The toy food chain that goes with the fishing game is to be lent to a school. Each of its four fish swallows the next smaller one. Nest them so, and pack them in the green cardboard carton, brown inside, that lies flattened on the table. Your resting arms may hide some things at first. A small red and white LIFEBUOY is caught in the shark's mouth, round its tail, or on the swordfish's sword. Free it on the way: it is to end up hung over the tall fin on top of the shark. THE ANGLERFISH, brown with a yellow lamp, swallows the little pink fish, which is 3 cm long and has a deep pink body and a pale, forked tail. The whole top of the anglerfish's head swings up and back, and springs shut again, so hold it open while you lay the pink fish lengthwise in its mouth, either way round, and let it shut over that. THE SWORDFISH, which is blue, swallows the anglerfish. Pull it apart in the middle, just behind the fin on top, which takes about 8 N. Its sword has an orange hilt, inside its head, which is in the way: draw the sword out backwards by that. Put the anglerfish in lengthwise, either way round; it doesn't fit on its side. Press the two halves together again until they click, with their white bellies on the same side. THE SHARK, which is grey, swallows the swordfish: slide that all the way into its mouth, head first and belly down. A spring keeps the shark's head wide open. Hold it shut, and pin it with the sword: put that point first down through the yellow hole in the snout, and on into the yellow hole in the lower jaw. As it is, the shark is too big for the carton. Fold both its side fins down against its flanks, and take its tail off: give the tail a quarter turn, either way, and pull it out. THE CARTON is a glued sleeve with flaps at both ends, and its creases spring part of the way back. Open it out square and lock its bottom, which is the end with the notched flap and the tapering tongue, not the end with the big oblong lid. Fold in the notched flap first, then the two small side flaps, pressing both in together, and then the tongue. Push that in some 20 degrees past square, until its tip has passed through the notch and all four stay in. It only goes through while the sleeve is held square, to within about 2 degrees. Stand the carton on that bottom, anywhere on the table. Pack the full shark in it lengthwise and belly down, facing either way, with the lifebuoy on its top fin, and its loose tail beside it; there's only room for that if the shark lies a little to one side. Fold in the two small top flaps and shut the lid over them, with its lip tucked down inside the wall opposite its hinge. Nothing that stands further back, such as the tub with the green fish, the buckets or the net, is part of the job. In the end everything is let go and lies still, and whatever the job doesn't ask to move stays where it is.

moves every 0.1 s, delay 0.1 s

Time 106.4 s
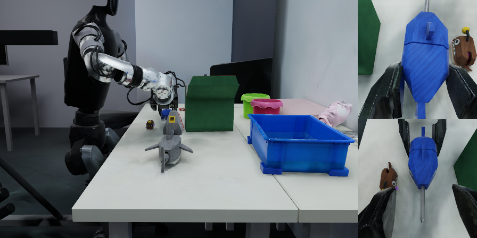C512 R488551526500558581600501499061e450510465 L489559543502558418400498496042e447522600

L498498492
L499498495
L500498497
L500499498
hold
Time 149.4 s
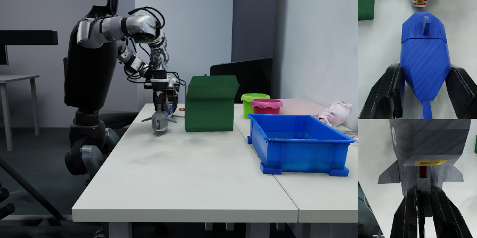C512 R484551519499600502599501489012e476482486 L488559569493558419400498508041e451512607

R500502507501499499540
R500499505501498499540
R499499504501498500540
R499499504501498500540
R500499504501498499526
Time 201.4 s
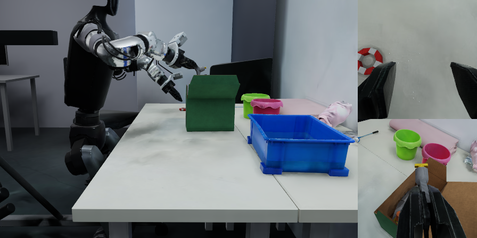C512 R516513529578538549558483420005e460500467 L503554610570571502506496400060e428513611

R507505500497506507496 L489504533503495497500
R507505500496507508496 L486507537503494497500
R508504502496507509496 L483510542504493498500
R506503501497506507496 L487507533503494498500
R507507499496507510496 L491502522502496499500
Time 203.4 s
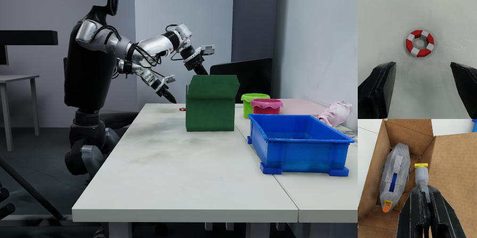C512 R526526526556583503528485405005e476500496 L496558627573568511515500401060e422512611

R500495505
R500494506
R500494506500498498496
R500494506500498498496
R500496505
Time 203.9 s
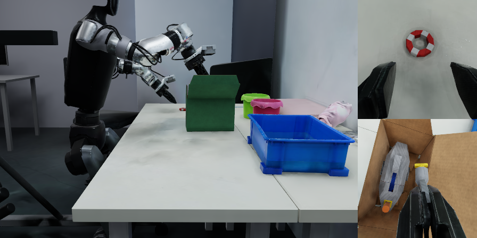C512 R526526526555583502527484405005e477499497 L496558627573568511515500401060e422512611

R500497503
R500498502
hold
hold
hold
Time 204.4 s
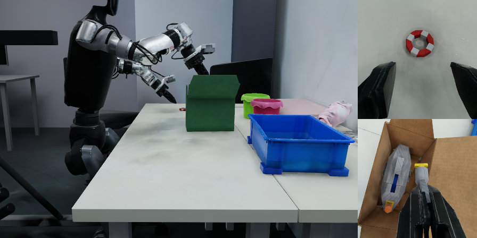C512 R526525527556583503528484405005e477499498 L496558627573568511515500401060e422513611

hold
R501505500499503501496 L511510502500498500500
R502510500498507503496 L523520504500497500500
R503510499497508503496 L520523505500497500500
R504511496496510503496 L510523505500498502500
R504513496495511504496 L506519503
R504523495493514504496 L510516502
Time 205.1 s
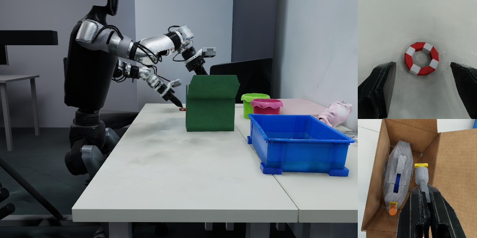C512 R526529529552585497522483404005e477499501 L504564628574566513518499402060e430516609

R505531494491516504496e497504524 L509516502
R504533494493512502496e496508520 L505513501501500502471
R503531492495509501496 L501508500501500502471
R504527490496507500496 L500504498500501501484
R502527496497504500496 L500503497500501501491
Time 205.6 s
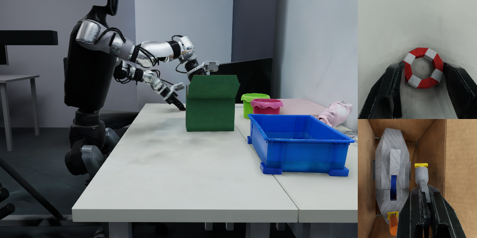C512 R526540529547587483508477403005e476501508 L507567629573567513518499402041e435518608

R502523495497503500496 L500494496500501501491
R502519495497501499496 L500486495500501501491
R501516496 L501477495
R501516497 L503473495
R501511497498500500514 L503481496
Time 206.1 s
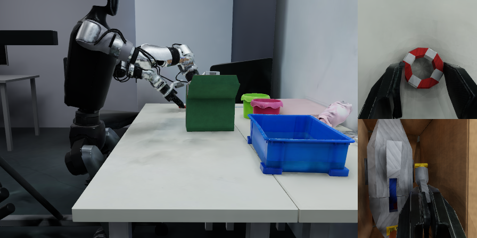C512 R527549528546587480504475403005e475503510 L506563629572568513517500401041e433516609

R501506497498500500508 L502491496
R500502497 L502496498
R501500498 L502497500
R501500498 L501498500
R500501497 L501498500
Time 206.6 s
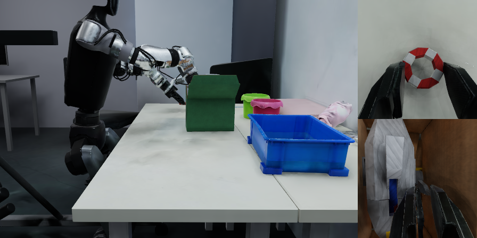C512 R527551528545587480504475403013e475503510 L507560628572568512517500401041e432515610

R493488501 L501498500
R486476504
R485474508
R493474507505494499500
R500475502507490497500
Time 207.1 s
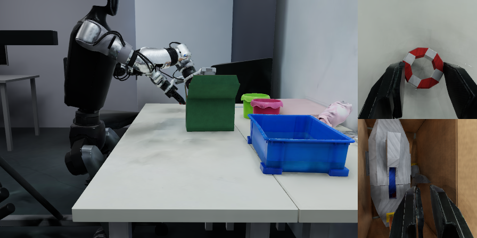C512 R524544528547585477504472404013e474505508 L507559628573568512517499401041e432514610

R503475501509486496500
R502478503508487497500
R501482504507488498500
R500489505505492499500
R501489503504494499500
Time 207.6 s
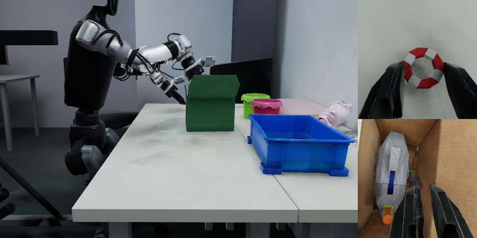C512 R525535527553584492517479404013e475505502 L507559628573567512517499401041e432514610

R501490504504494499500
R501489502504494499500
R500491503504495499500
R500491503504496499500
R501491503504496499500
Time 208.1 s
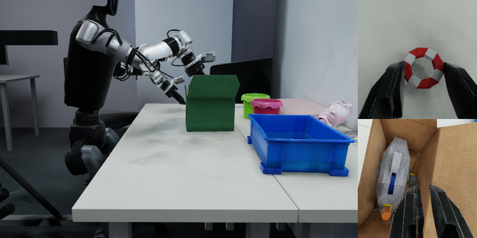C512 R526532527555583498524482405013e476503500 L507559628573567512517499401041e432514610

R501491502504495499500
R501493502504496499500
R500495502503497499500
R500497503
R500498502
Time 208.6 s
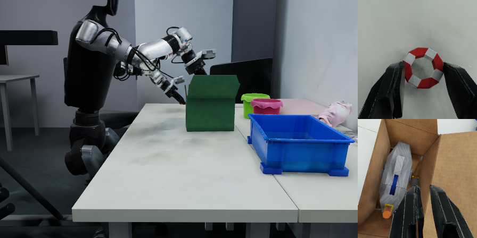C512 R526530528557582503528484405013e476503499 L507559628573567512517499401041e432514610

hold
hold
hold
hold
hold
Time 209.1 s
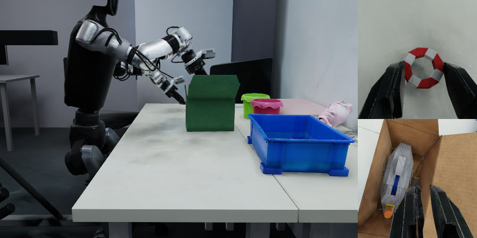C512 R526530528557582504528485405013e476503499 L507559628573567512517499401041e432514610

hold
R500491500501500497500 L502494486499503502490
R500482500502499494500 L504489472498506504490
R499477500503499492500 L505485463498509505490
R497486499504502491512 L506484460498509505490
R496495499505506490512 L506483460498509505490
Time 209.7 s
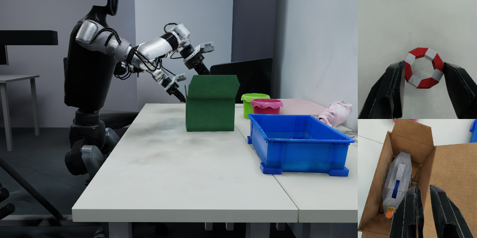C512 R527524528563578506528485405015e475503498 L508555619571571506510499401041e434513611

R496498500506508489507 L505485459498509505490
R497496500506509488500 L505486460499509505490
R497496498506509487500 L505487459499509506490
R497497497507509487500 L504488459499509506490
R496497497507509487500 L504489459500508506490
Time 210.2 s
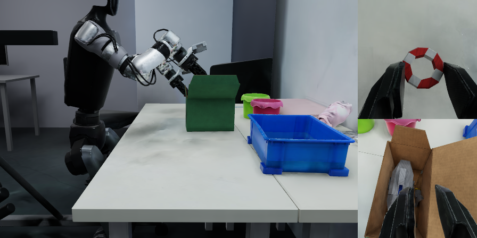C512 R524524528574567506516491402024e471512496 L512547602567574497497498400041e441512610

R496497499507508487500 L504490459500508506490
R495498499506507487500e486516495 L505489460500507505490
R495497499507506487500e484516494 L505491461501506505490
R494498499507506487500 L506492460502506505490e527493488
R493498499508505487500 L506491460502506505490e526488490
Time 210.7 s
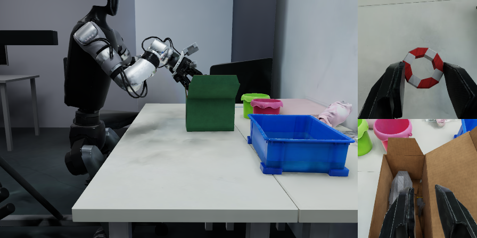C512 R522524526586551503504499400024e464521494 L516540585563577491487499401041e453513604

R492497499508505486500 L506493459501505505490
R491497499509504486500 L507493457500503505490
R491497499509504486500 L508492458501503504490
R491497499509502487500 L510491460503501503490
R490497499509501487500 L511492460503500503490
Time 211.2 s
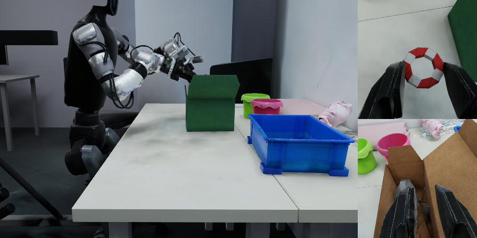C512 R519524526593536502498510401024e455527492 L520535570560580491482502402041e464510598

R489497498510501487500 L511492461503500502490
R488497498511500487500 L512491462504498501490
R487497498511499487500 L513491463505497500490
R487497498511499488500 L513491460504497500490
R486497498512497489500 L516491465505494499490
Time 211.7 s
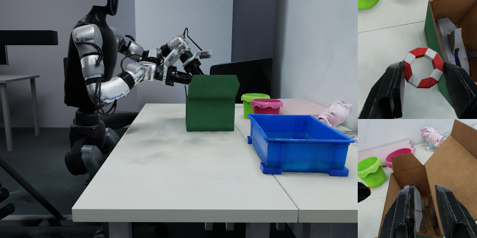C512 R514524524598518506501526404024e443531487 L526530551559581495483506402041e474505583

R485497497513496490500 L516491463506493498490
R484499496513496491500 L517491465506492497490
R482499494516494492500 L514509477505490498490
R481500491518493494500 L512527490503487499490e497504474
R485500493513494496500 L508523497502490498490e496507484
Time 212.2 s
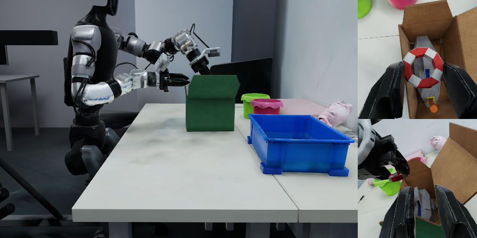C512 R508524522599503514511544411024e431532483 L532530538559580507495512401041e478499568

R486501491515495500500 L505508497502496497490
R484503487518493502500 L505496499502499497490
R484506483519495507500 L502496496502501498490
R488504483518497508500 L502495495502501498490
R491503487515498508500 L502494494501502497490
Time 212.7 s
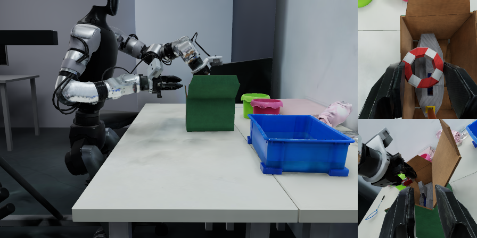C512 R503526517598500522517561423024e422529478 L533535538558581512503513401041e477501565

R494504491509499506500 L501496495
R496504493507500506500 L500497497
R496505492506501507500 L501498498
R496506492505502507500
R496507493504502507500
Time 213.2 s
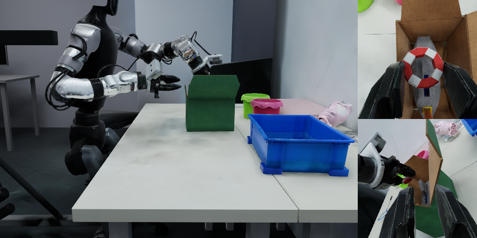C512 R502526512597505524512573433024e420526474 L533534537560579512501514401041e477501564

R496507494504502507500
R496507493504501507500
R496507493504501507500
R496507495502501505500
R496506498501501504500
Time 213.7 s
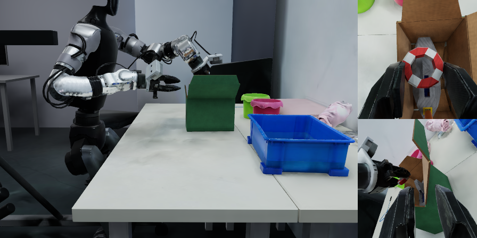C512 R501527509597510522506577437024e419524472 L534534537560579512501514401041e477500564

R496505499
R496505499
R496505499
R496505500
R497503500
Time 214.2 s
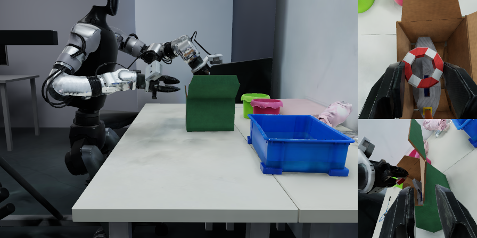C512 R501527509597512521504578437024e419524472 L534534537560579512501514401041e477500564

R498502500
R499502501
hold
hold
hold
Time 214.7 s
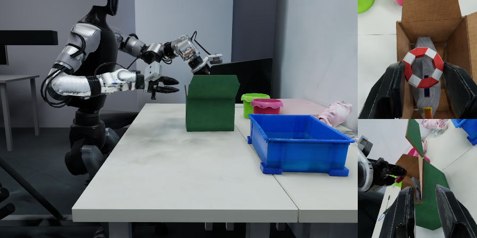C512 R500528509597513521503578437024e418524472 L534534537560579512501514401041e477500564

hold
L503508500
L506514499
L507516499
L507514500
L505510501
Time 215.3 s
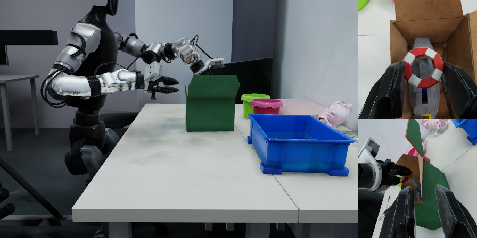C512 R500528509597513521503578438024e418524472 L535538536560579511501513401041e477500562

L502508502
L501508501
L500508500
L500509502
L500510502
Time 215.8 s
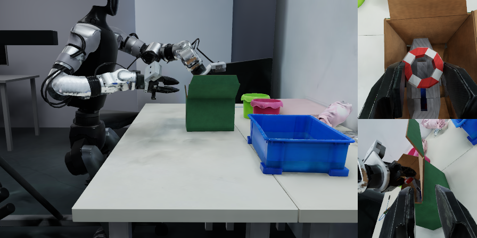C512 R500528509597513522503578438024e418524472 L536541536560579511501513401041e477500561

L499510501
L499507501
L499504502
L500503502
L500502501
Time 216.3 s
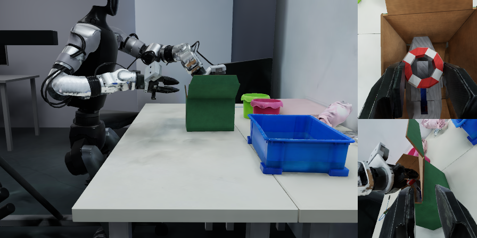C512 R500528509597513522503578438024e418524472 L536543536560579511501513401041e477501561

L500502502
hold
hold
hold
L500500500500500500514
L500500500500500500507
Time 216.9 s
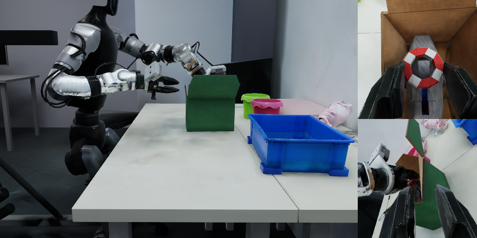C512 R500528509597513522503578438024e418524472 L536544536560579512501514401043e477501561

hold
hold
hold
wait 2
L491489499
L481477497
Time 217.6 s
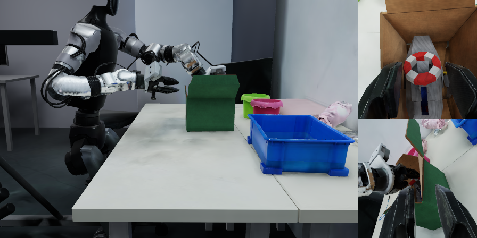C512 R500528509597513522503578438024e418524472 L536543536560579512502514401048e476501562

L482470496496505497500
L488470497492510493500
L493471501491512491500
L493472499490513490500
L493472497490514490500
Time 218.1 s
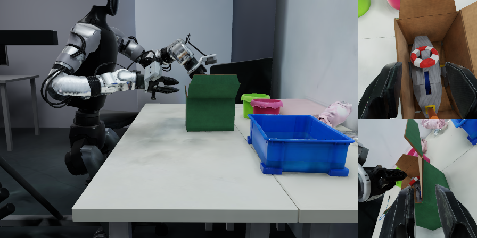C512 R500528509597513522503578438024e418524472 L531533538567574502494509401048e475507570

L493473498490514490500
L494481496493510494500
L496491496495505498500
L498498497497502500500
hold
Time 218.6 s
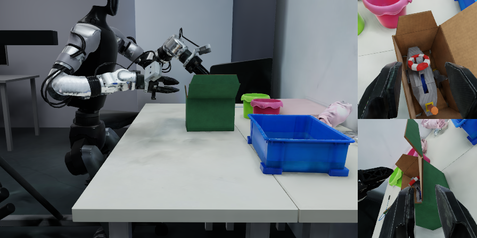C512 R500528509597513522503578438024e418524472 L529525537574566487481502402048e474509577

hold
hold
hold
hold
hold
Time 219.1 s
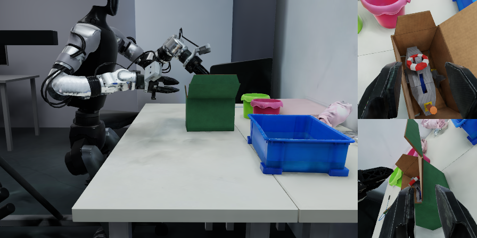C512 R500528509597513522503578438024e419524472 L529525537574566486480501402048e474509578

hold
hold
R511502502499500500500 L511496502498503495460
R523504504498500500500 L522492505497507490460
R531507505 L530489509497508485467
R532510505 L531490507497510484486
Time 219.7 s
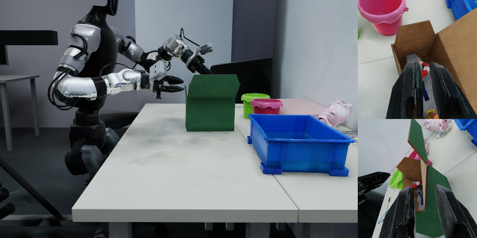C512 R504527510597512522505577437024e422526473 L532524538576562480476498403014e474508580

R520509503499500502483 L534494502498506488500
R508506500499500502483 L536501497500502493500
R501503499499500501491 L538505494500500497500
L539507497
L526517500502499500500
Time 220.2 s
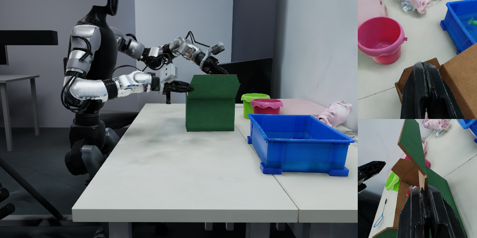C512 R512530511597514522503577436004e430528475 L547522536581550470466497406000e476504580

L514527505504498502500
L492521506504498504500
L477509502504499506500
L469512500504500506500
L472518499503501504500
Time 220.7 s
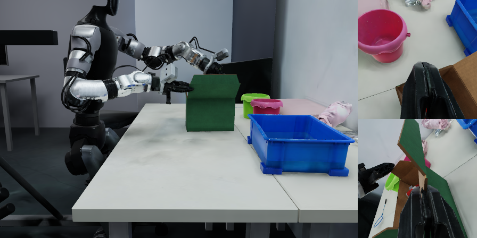C512 R512530511597514522503577436004e430528475 L548529537579554473468499405000e476504577

L482521499
L490518498
L484502498500505497500
L474487498499511495500
L466477496499515495500
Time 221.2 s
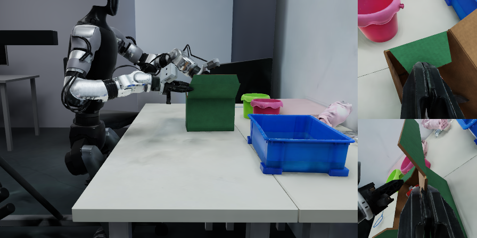C512 R512530511597514522503577436004e430528475 L538536538577557471465499406000e472511582

L464472492497516495500
L464471494497516495500
L465473495497516495500
L463480495496514495500
L460487494496513495500
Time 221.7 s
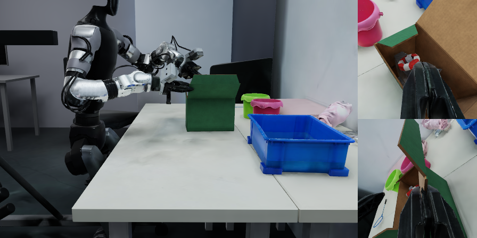C512 R512530511597514522503577436004e430528475 L525527538573551455447500415000e467511593

L463490494496510495500
L464488494495510495500
L463489495495510495500
L465490496496509495500
L478507496497507496500
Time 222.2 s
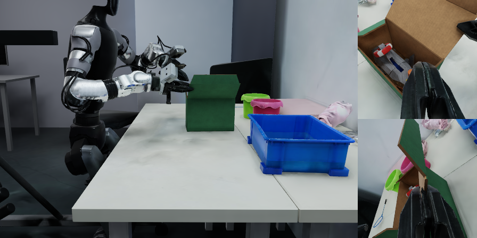C512 R512530511597514522503577436004e430528475 L506524536566545439432500427000e457513602

L490524498498505498500
L499531501499502498500
L514517502
L528504502
L533504503503499501500
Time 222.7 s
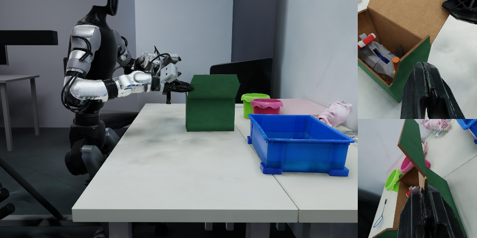C512 R512530511597514522503577436004e430528475 L502531535562542433427498432000e451516604

L529511504505499504500
L522518505508499507500
L517523505509498508500
L513510516506500505500
L510495526501503501500
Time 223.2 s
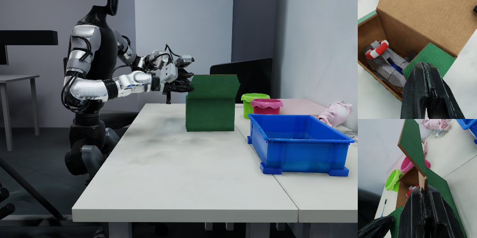C512 R512530511597514522503577436004e430528475 L513534535558549435426499433000e459513600

L510482533498505498500
L511474530495506496500
L507479530494507495500
L504485529494506495500
L502489526495505495500
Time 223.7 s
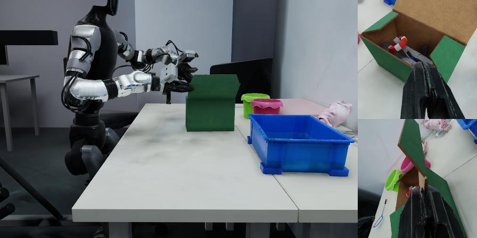C512 R512530511597514522503577436004e430528475 L515529547552547428420498440000e456506607

L503491517497503496500
L504492515497502496500
L503494515498501496500
L503495517498501497500
L503494515498501497500
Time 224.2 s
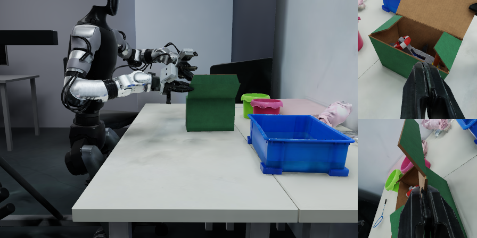C512 R512530511597514522503577436004e430528475 L514526554549540423416497446000e452504610

L504495513499500497500
L504496513499500498500
L503496512
L503497512500499498500
L503497512500500498500
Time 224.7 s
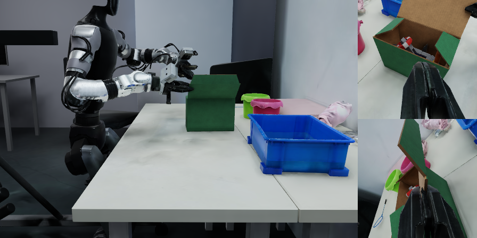C512 R512530511597514522503577436004e430528475 L514525557547538420414497448000e450504611

L504497510
L504498508
L504498506
L504499506
L503499506
